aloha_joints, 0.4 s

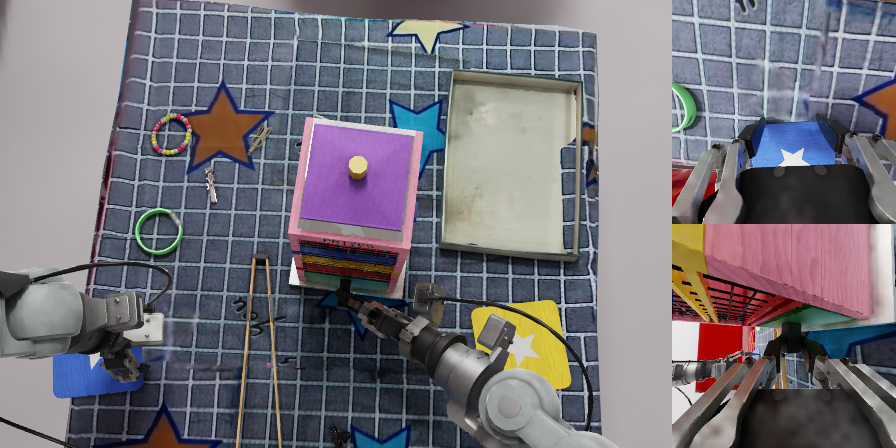R joints -73 43 -11 111 97 -9 6, 335 -3 57, 48 72 -50, -5 -55 -83, 27. L joints -46 -35 137 -114 -49 18 8, 263 289 10, 2 -14 -99, -99 -15 0, 69. Camera 137 3 1155, 27 1 -96, 4 -100 0
[-0.805, -0.607, 2.397, -1.993, -0.857, 0.321, 0.148, 0.69, -1.269, 0.749, -0.197, 1.937, 1.688, -0.153, 0.112, 0.27]

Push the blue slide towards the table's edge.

[-0.805, -0.607, 2.396, -1.994, -0.858, 0.321, 0.148, 0.70, -1.345, 0.716, -0.212, 1.991, 1.650, -0.091, 0.100, 0.00]
